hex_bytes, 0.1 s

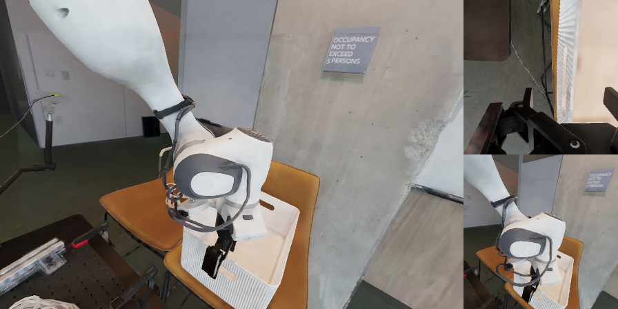R 34 410 334, -6 100 5, 48 -1 88, 85. Camera 541, 5 33 94, 99 -14 0

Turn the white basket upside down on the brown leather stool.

7F880580080B7FC7FF7FE
